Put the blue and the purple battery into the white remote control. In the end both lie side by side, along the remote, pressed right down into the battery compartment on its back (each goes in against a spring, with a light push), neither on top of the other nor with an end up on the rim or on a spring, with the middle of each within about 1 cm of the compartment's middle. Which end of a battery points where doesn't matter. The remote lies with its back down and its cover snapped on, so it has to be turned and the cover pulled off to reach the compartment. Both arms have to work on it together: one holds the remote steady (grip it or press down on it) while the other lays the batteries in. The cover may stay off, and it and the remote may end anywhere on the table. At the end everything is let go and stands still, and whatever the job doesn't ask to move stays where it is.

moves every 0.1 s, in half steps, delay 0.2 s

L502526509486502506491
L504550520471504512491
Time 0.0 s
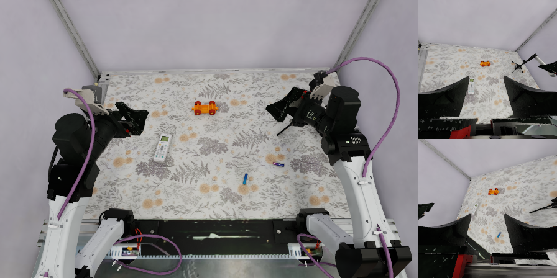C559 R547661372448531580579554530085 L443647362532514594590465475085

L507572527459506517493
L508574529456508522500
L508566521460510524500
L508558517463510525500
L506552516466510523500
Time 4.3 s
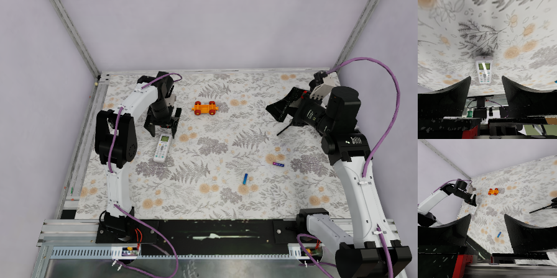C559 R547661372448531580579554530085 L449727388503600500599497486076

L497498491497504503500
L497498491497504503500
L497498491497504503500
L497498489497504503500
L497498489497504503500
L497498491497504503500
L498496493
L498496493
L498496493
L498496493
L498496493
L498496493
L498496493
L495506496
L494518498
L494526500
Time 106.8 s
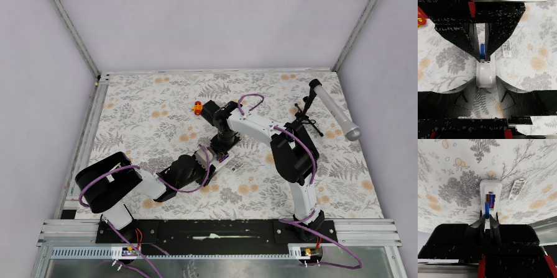C559 R503728363499600502570502428009 L498735356568545558565499424046

L459564471482498524490
L459564471482498524490
L459564469482498524490
L461564470482500524490
L461564470482498524490
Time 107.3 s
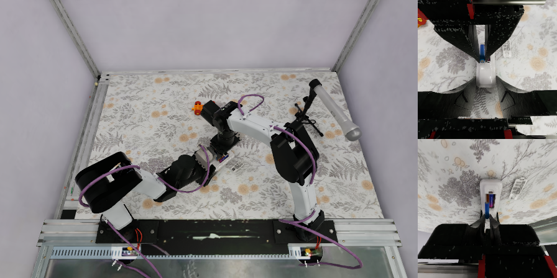C559 R503728362498600502569502427009 L498735356568545558565499424046

R501502498 L461564470482498524490
R501506498499500498492 L462564468482500524490
R501508496 L459564471482498524490
R501508498 L459564471482498524490
R501512496497500497492 L461564470482498524490
R501516496 L461564470482500524490
R502518494495500496492 L461564470482498524490
R502520494495500494492 L459564469482498524490
R504522495493500494492 L462564468482500524490
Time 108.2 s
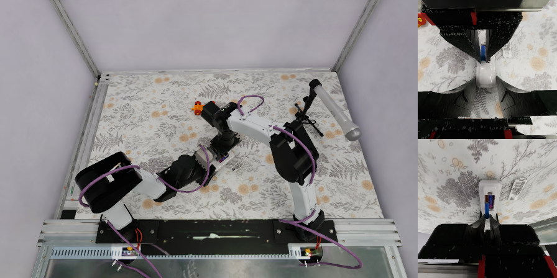C559 R503729362499600501568501427009 L498735356568545558565499424046

R504524493493498494492 L460564472482498524490
R505524491493498494492 L459564471482498524490
R509526490492498491492 L461564470482498524490
R512530487490498491492 L461564470482498524490
R513536485489498488492 L461564470482498524490
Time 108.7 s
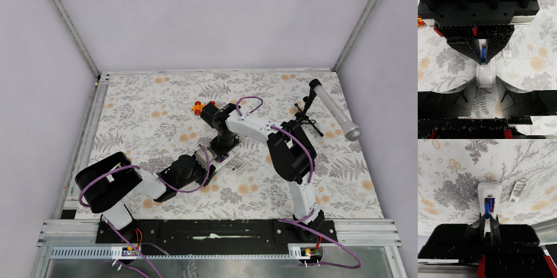C559 R503731362500600500568500427010 L498735356568545558565499424046

R515542484487498488492 L459564471482498524490
R516548480485498487492 L460564472482498524490
R519552478484498485492 L461564470482498524490
R521550477484498485491 L461564470482500524490
R521550477486496483492 L461564470482498524490
R522554475485496481492 L461564470482498524490
R524560474483496480492 L461564470482500524490
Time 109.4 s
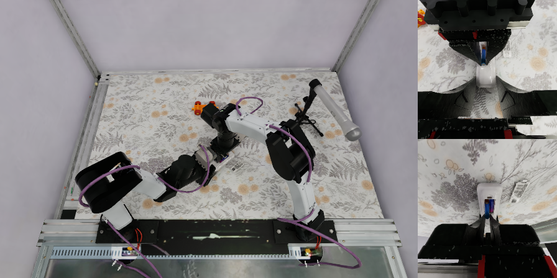C559 R503732362499600498568499426010 L498735356568545558565499424046

R524560474483496480492 L459564471482498524490
R524560474483496480492 L461564470482498524490
R524560474485496481492 L462564468482500524490
R524560474485494479492 L461564470482500524490
R524560474487494480492 L459564471482498524490
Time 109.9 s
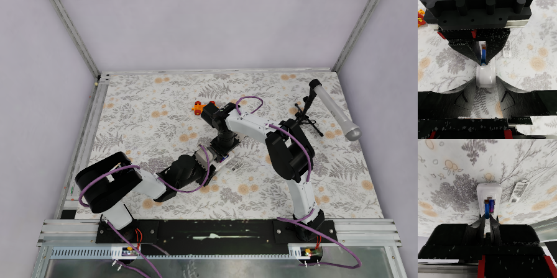C559 R503732362499600496567498426010 L498735356568545558565499424046

R524560474487494480492 L461564470482498524490
R526560476487496480492 L462564468482500524490
R526560476487496480492 L461564470482500524490
R526560476487496480492 L460564472482498524490
R526560476487496480492 L461564470482500524490
R528558481489496480492 L462564468482500524490
R531554486491496481492 L461564470482500524490
R533550489494496479492 L462564468482500524490
R532548491496496480492 L462564468482500524490
R535544496496496480492 L462564468482500524490
R535540500497498480492 L461564470482500524490
R538538505500498479492 L461564470482500524490
R539534508502498480492 L462564468482500524490
R542530513504498480492 L462564468482500524490
R543528517506498479492 L462564468482500524490
R544524519508498479492 L461564470482498524490
R545520524510500480492 L461564470482500524490
R548518529512500481492 L461564470482498524490
R549514531514500479492 L461564470482498524490
R550510536516500480492 L462564468482500524490
R549508538516500480492 L459564471482498524490
R547504537518500480492 L459564471482498524490
R547500539520500481492 L461564470482498524490
R544500536518500482492 L461564470482500524490
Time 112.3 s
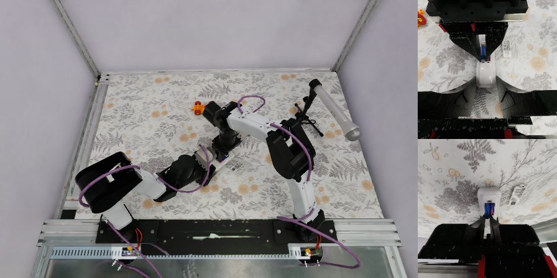C559 R504732364500600497566498425010 L498735356568545558565499424046

R542500535518498482492 L461564470482500524490
R542500533518498482492 L461564470482498524490
R542500533518500480492 L462564468482500524490
R542500533518500482492 L462564468482500524490
R542500533518500482492 L459564471482498524490
R542500533518498482492 L461564470482498524490
R542500533518500480492 L461564470482500524490
R542500533518500480492 L461564470482500524490
R542500533518500480492 L461564470482498524490
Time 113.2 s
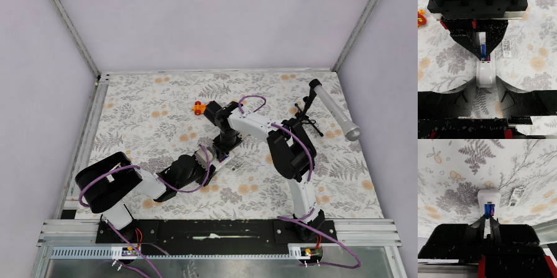C559 R505732364500600498566499425010 L498735356568545558565499424046

R542500533518498480492 L462564468482500524490
R542500533518498482492 L462564468482500524490
R542500533518500482492 L459564469482498524490
R540500533518500482492 L461564470482498524490
R540500533516500480492 L461564470482498524490
R540500533516500480492 L459564469482498524490
R540500533516500480492 L461564470482498524490
R540500533516498480492 L460564472482498524490
R540500533516498480492 L459564471482498524490
R540500533516500482492 L459564469482498524490
R540500533516500482492 L461564470482498524490
R540500533516500482492 L461564470482500524490
R540500533516500482492 L461564470482498524490
R529500523513498485514 L459564469482498524490
R519498514507496490508 L461564470482500524490
R509498505504494495507 L459564471482498524490
R492496493497494503500 L459564469482498524490
R478494481494492507500 L462564468482500524490
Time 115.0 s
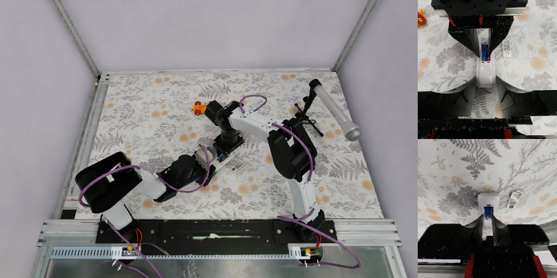C559 R507733366503600500566498425019 L498735356568545558565499424046

R479486479494492507500 L461564470482500524490
R478480481494492507500 L459564469482498524490
R478472481493492508500 L461564470482498524490
R477466481495492509500 L462564468482500524490
R476462482500492515500 L459564471482498524490
R473458486504492520500 L459564469482498524490
R473458486505492518500 L461564470482498524490
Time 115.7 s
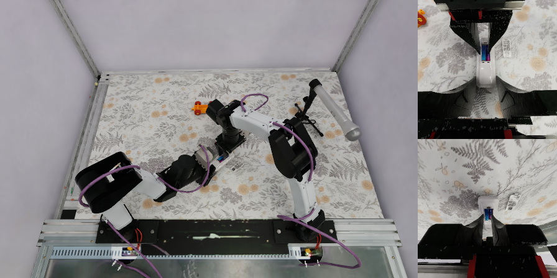C559 R508732366504600500566498425017 L498735356568545558565499424046

R475462486503492518500 L461564470482498524490
R476470491502494515500 L459564471482498524490
R476480489500494513500 L459564471482498524490
R479480487499494510500 L459564469482498524490
R479480487499494510500 L461564470482500524490
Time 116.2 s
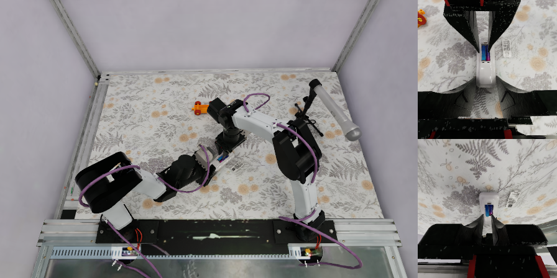C559 R508730366500600502567502426017 L498735356568545558565499424046

R479480487499494510500 L461564470482500524490
R479480487499494510500 L459564469482498524490
R479480487499494510500 L462564468482500524490
R479480487499494510500 L462564468482500524490
R479480487499494510500 L459564469482498524490
R481480488499494510500 L461564470482498524490
R484482491500496508500 L461564470482498524490
R489486495501498504500 L459564471482498524490
R493492496 L459564471482498524490
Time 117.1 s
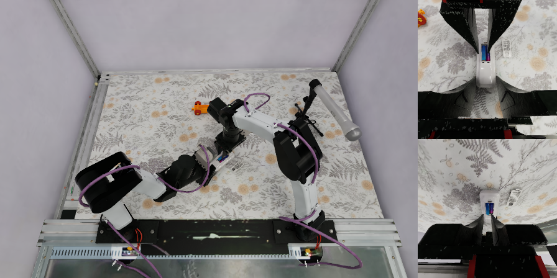C559 R507728366497600502567503426017 L498735356568545558565499424046

R493496496 L461564470482498524490
R493496496 L461564470482500524490
R493496496 L461564470482498524490
R493496496 L459564471482498524490
R493496496 L461564470482500524490
R495496496 L459564469482498524490
R496496499 L461564470482500524490
R498496501 L462564468482500524490
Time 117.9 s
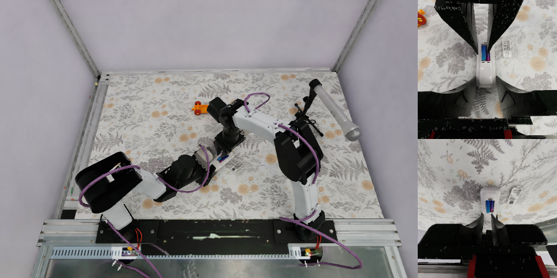C559 R506728365496600502568504427017 L498735356568545558565499424046

R499496502 L461564470482498524490
R499496502 L462564468482500524490
R499496502501500502483 L461564470482500524490
R499496502501500502483 L459564469482498524490
R499496502501500502490 L461564470482500524490
L462564468482500524490
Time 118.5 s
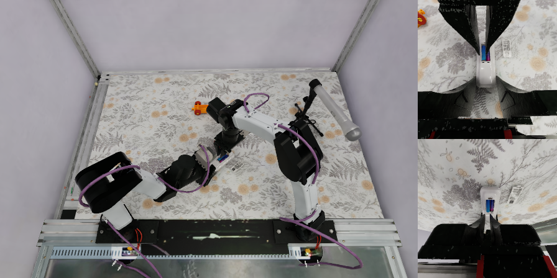C559 R506728365496600502568504427005 L498735356568545558565499424046

L461564470482498524490
L462564468482500524490
R500506500499500498500 L461564470482498524490
R501512498 L459564471482498524490
R502516499497500497500 L461564470482498524490
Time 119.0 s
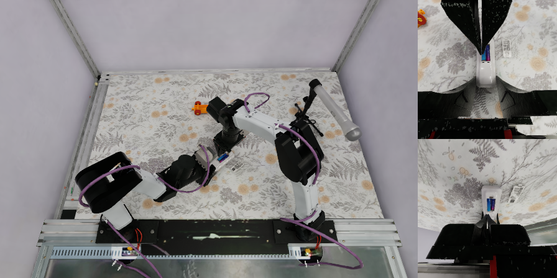C559 R505727365495600503568505427000 L498735356568545558565499424046

R502520499495500494500 L459564469482498524490
R505526497493500494500 L461564470482498524490
R503530497492500493500 L459564471482498524490
R505534497492500493500 L459564471482498524490
R503540497490500491500 L461564470482498524490
R504542495490500491500 L461564470482500524490
R506544495490500491500 L461564470482498524490
R506542495490500491500 L460564472482498524490
R506540495490500491500 L461564470482500524490
R506544495490500491500 L459564471482498524490
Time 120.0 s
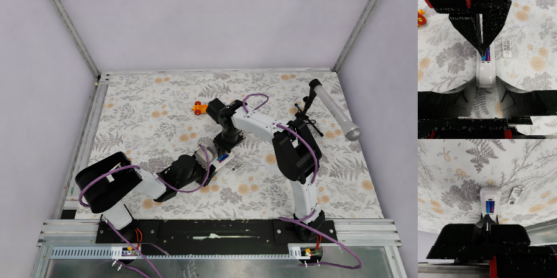C559 R505729365496600501568503427000 L498735356568545558565499424046

R506544495490500491500 L461564470482498524490
R506542495490500491500 L462564468482500524490
R506542495490500491500 L461564470482500524490
R511542497491500489500 L459564469482498524490
R515542500491500487500 L461564470482500524490
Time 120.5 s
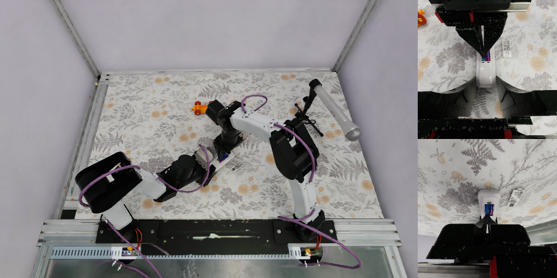C559 R506732365498600499568500427000 L498735356568545558565499424046

R515536500493500488500 L462564468482500524490
R516538501493500488500 L461564470482498524490
R521540500494500486500 L462564468482500524490
R523542500494500484500 L461564470482500524490
R523542500494500484500 L459564469482498524490
R521542500494500484500 L461564470482500524490
R521542500494500484500 L462564468482500524490
R521542500494500484500 L461564470482498524490
R523542500494500484500 L462564468482500524490
R521542500494500486500 L461564470482498524490
R521540500494500486500 L459564469482498524490
R521540500494500486500 L461564470482498524490
R516520501495500488500 L459564471482498524490
R511500499496500493500 L459564471482498524490
R508482500497500497500 L459564469482498524490
R506464500498500499500 L461564470482500524490
R520452510 L461564470482500524490
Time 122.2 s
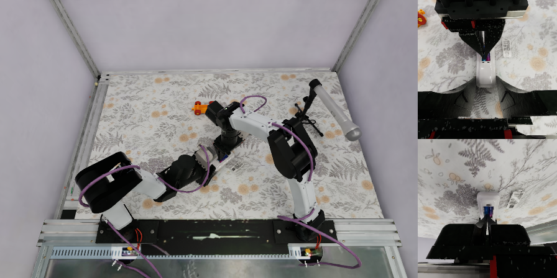C559 R506733364499600497568498427000 L498735356568545558565499424046

R534444520 L460564472482498524490
R539444524 L462564468482500524490
R537450522 L462564468482500524490
R525456514 L461564470482500524490
R519462508 L461564470482500524490
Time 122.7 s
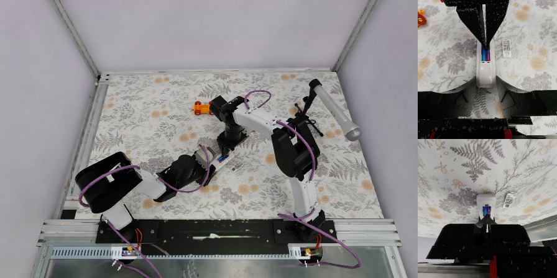C559 R510729367500600496568497426000 L498735356568545558565499424046

R516464509 L461564470482500524490
R517462511 L462564468482500524490
R519462514 L462564468482500524490
R514464510 L462564468482500524490
R508468507 L462564468482500524490
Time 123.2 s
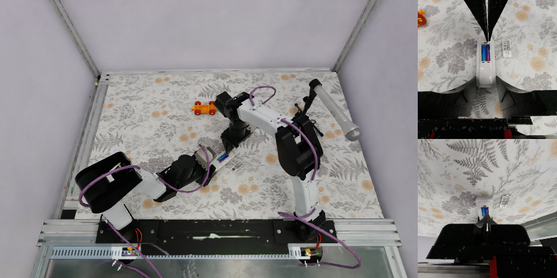C559 R514727368501600495568496427000 L498735356568545558565499424046

R505470506 L461564470482500524490
R503472505 L461564470482500524490
R503474505 L461564470482500524490
R503480503 L462564468482500524490
R503484503 L462564468482500524490
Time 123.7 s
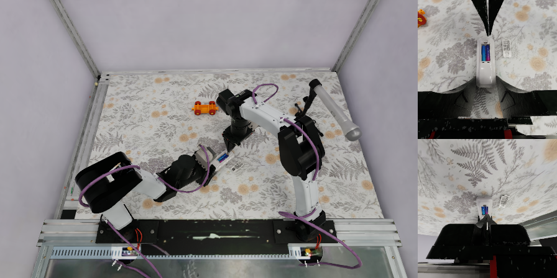C559 R515725369500600496568497427000 L498735356568545558565499424046

R503484505 L462564468482500524490
R501484504 L462564468482500524490
R501486504 L461564470482500524490
R501488502 L461564470482500524490
R501488502 L461564470482500524490
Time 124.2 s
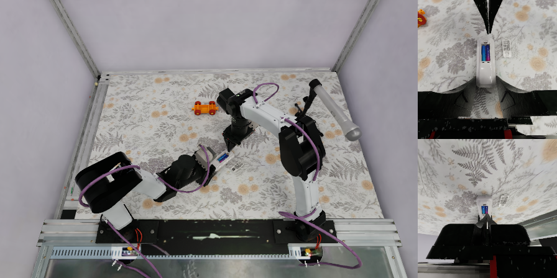C559 R515724369500600496568497427000 L498735356568545558565499424046

R501488502 L462564468482500524490
R501488502 L462564468482500524490
R501490502 L462564468482500524490
R501490502 L462564468482500524490
R499490504 L461564470482500524490
R499492502 L461564470482500524490
R499494502 L461564470482500524490
R499494502 L462564468482500524490
R499494502 L462564468482500524490
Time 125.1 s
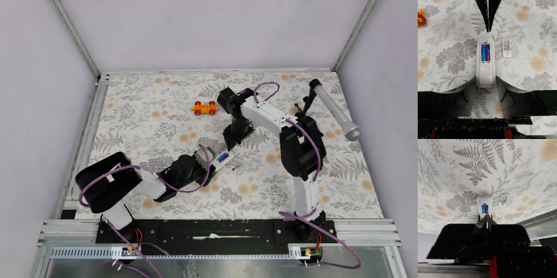C559 R515723369500600496568497427000 L498735356568545558565499424046

R499494502 L462564468482500524490
R499496502 L462564468482500524490
R500496500 L461564470482500524490
L461564470482500524490
L461564470482500524490
R508490500502500501540 L468552474486500519539
R516484501502500501540 L477540481490500514539
R524480503502500501540 L483528487493500510537
R529480500500500500540 L490518493496498507500
R530484498498498499540 L493510496497498503500
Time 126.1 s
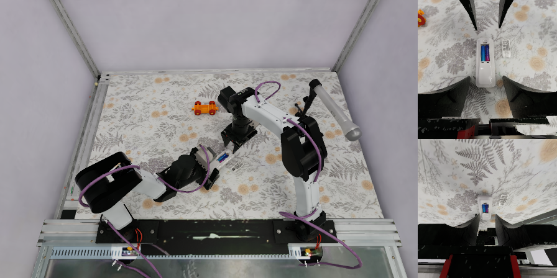C559 R516721369499600497568499427040 L498735356569545557565499424082

R529488494496498499531 L496502501499498502500
R529488494497498497507 L494492498
R527486493 L491484495
R527484493 L484464489
R528484496 L483446487
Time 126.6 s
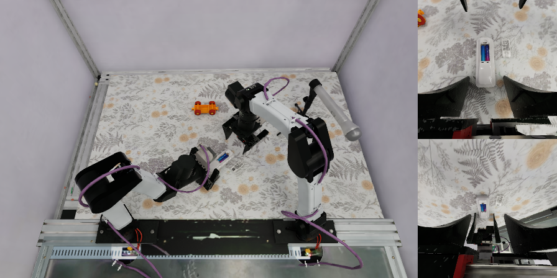C559 R521717370499600498568499427084 L498735356568545557565499424083

R522490496 L478428481
R513494498 L475430478
R505500497 L473448477
R503502497 L471466479
L475478480
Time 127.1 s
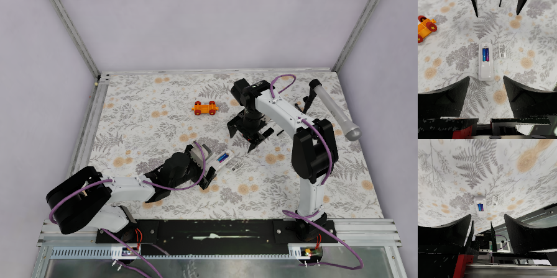C559 R524715370499600497568499427084 L494723353569544558565498424083

L478480483
L483480487
L488478490
L492478491
L493476494
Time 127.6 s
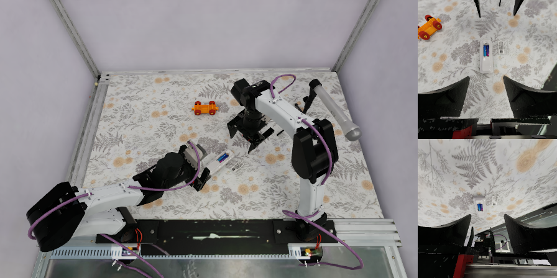C559 R524715370499600497568499427084 L490719350568547557565498424083

L495472494
L499472498506500495500
L502474499506500495500
L506478502506500495500
L507480504506500495500
